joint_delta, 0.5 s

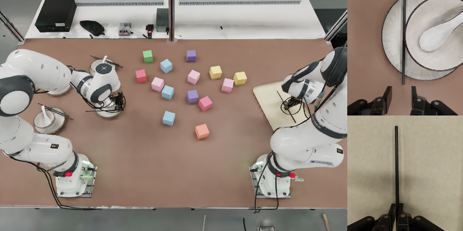R joints -17 14 -10 -151 13 165 -53, 373 -725 23, 1 1 -100, 26 -97 -1, 6. L joints -7 0 -27 -155 5 156 -131, 347 303 85, 2 1 -100, 100 6 3, 32. Camera -242 -7 1119, 45 0 -89, 0 -100 0

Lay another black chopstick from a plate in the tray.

R516457475495460459530518 L489612538531614556420501
